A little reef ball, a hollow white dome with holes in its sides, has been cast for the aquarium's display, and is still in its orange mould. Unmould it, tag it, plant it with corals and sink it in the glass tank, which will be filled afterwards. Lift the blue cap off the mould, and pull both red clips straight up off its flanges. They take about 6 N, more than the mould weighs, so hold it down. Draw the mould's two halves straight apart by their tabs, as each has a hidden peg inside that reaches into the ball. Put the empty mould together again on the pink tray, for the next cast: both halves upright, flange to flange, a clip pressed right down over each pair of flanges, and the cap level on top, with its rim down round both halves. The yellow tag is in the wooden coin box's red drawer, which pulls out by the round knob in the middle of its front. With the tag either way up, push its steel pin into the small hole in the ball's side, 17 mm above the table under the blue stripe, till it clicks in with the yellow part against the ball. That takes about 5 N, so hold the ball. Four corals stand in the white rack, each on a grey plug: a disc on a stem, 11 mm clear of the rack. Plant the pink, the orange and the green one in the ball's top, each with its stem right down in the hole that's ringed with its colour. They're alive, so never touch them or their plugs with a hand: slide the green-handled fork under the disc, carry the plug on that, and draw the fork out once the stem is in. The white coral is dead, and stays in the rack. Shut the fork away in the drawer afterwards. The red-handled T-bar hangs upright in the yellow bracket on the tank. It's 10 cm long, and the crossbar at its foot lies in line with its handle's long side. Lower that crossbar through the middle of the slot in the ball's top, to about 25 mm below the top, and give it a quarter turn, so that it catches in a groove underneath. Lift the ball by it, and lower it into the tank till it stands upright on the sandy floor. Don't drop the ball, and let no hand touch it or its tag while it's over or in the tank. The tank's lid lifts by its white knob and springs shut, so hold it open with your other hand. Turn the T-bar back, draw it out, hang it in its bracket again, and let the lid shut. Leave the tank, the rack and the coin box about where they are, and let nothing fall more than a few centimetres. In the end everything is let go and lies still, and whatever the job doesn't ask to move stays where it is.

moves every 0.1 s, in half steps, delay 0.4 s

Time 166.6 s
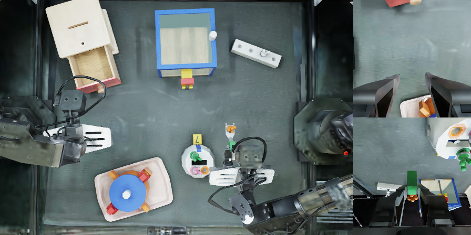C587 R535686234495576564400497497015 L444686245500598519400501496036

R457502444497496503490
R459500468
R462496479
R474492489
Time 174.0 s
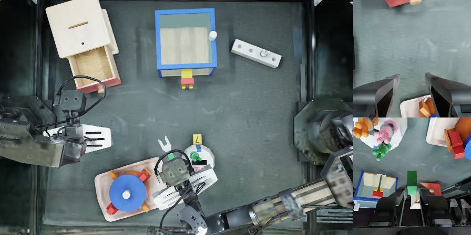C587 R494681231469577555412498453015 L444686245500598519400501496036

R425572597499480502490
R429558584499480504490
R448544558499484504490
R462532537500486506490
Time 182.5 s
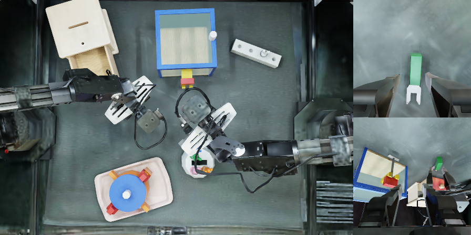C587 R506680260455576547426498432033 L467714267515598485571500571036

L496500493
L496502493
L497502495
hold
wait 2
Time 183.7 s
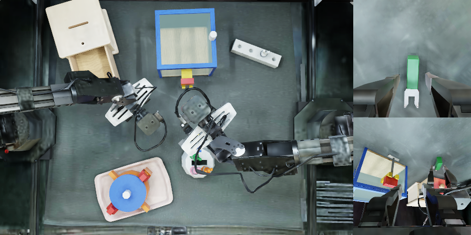C587 R506680260455576547426498432033 L467715266514598485572500570036

L502498501500500500485
L500498500500500500485
L500484500
L500468500
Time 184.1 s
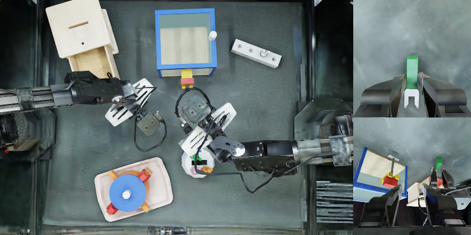C587 R506680260455576547426498432033 L467715266514598486572500570016

L493430502501498498490
L488400505501496498490
L473372507501492496490
L464358511499488496490
L449358519499482498490
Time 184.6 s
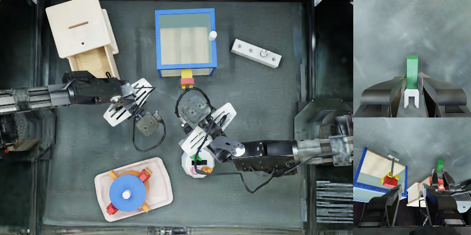C587 R506680260455576547426498432033 L466713266513598485572501570016

L440364527501480498490
L440402535501478498490
L441438541501476498490
L445492561500472500490
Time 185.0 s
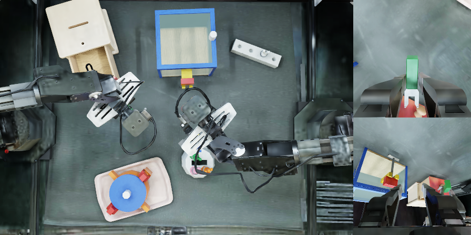C587 R506680260455576547426498432033 L460690266515598486568500573016

L443532575500468500490
L452562588499468502490
L463570595500470500490
L476556576498478501490
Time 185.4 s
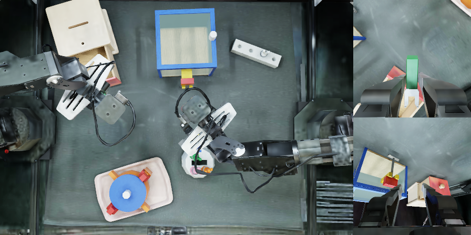C587 R506680260455576547426498432033 L449675271517598488558499581016

L488540557498484501490
L496524528498492501490
L501516513
L501512504
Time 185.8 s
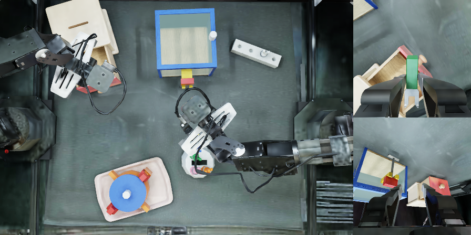C587 R506680260455576546426498432033 L441682286520598492542498591016

L499510504
L499510504
L499510504
L499506502
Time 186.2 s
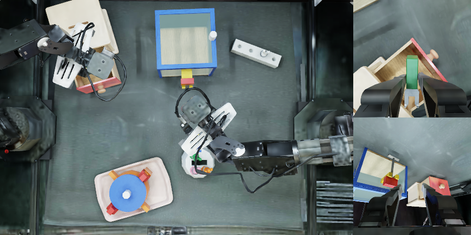C587 R506680260455576546426498432033 L441685291520598493538498592016

L500504500
hold
hold
hold
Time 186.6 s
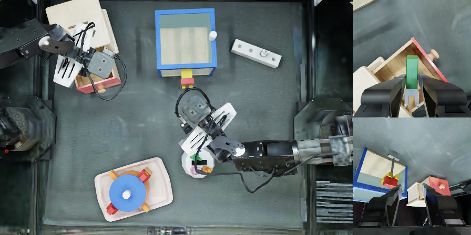C587 R506680260455576546426498432033 L440686291520598493538499593016

hold
L498510499
L496518499500498500490
L496530499
L498536499
L499542498
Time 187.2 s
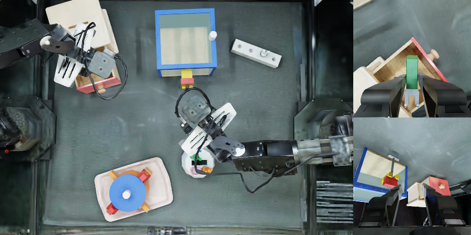C587 R506680260455576546426498432033 L440687291520598492538500593016

L498542499
L496544499
L498542499
L500536500
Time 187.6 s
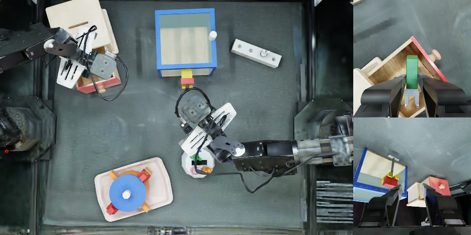C587 R506680260455576546426498432033 L440691291520598492537500593016

L502528501
L504522501
L504516501
L502510501
